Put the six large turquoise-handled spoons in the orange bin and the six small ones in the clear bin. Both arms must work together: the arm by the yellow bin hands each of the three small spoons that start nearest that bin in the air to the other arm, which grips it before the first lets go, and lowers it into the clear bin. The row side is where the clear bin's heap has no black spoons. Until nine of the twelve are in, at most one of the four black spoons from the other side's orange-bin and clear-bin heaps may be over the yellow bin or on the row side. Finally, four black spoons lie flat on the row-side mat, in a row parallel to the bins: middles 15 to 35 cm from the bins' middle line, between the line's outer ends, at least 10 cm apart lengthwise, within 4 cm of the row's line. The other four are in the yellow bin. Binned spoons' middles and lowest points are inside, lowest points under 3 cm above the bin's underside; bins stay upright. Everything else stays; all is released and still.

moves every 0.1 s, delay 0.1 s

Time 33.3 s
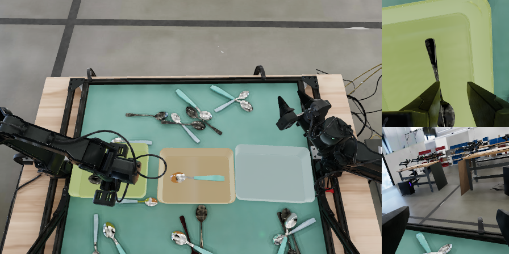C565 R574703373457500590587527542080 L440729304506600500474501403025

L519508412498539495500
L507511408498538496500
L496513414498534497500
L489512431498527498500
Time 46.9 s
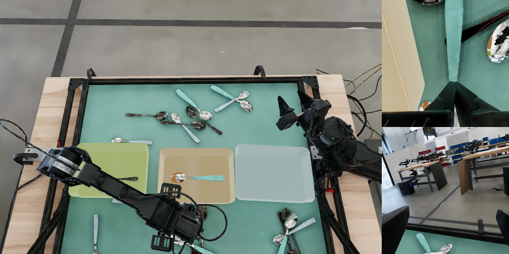C565 R574703373457500590587527542080 L477737283505599513485513402000

L500485500
L500486500
L500491501
L500497500
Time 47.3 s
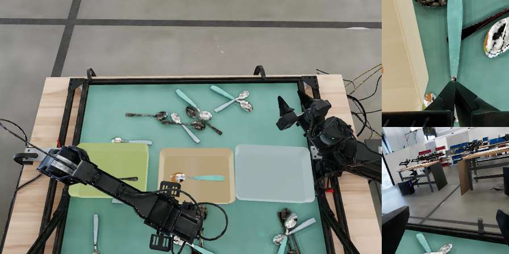C565 R574703373457500590587527542080 L477732283505599513485513402000

hold
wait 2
L504505500500500500535
L506510499500500500535
L506511499500500500526
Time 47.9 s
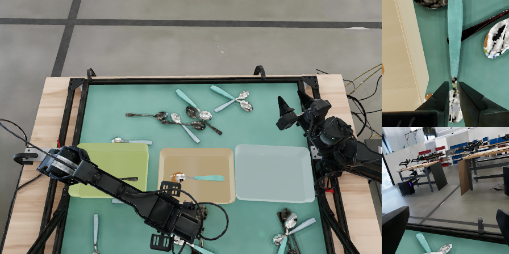C565 R574703373457500590587527542080 L478734283505599513485513402028

L506511499500500500507
L506511500
L506509500
L505509500
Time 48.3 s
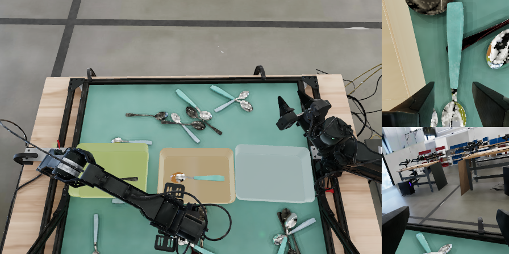C565 R574703373457500590587527542080 L481738283505599513485513402034

L504509499
L503509499
L503507500
L503507500
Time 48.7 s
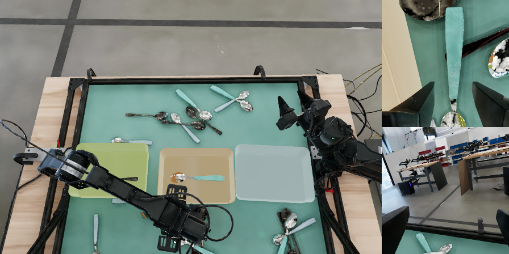C565 R574703373457500590587527542080 L482741283505599513485513402034

L503506500
L502504500
L501504500
L501504499
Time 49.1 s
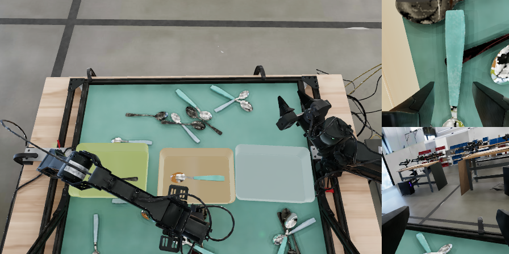C565 R574703373457500590587527542080 L483743283505599513485513402034

L500505500
L500504500
L501504500
L501504500
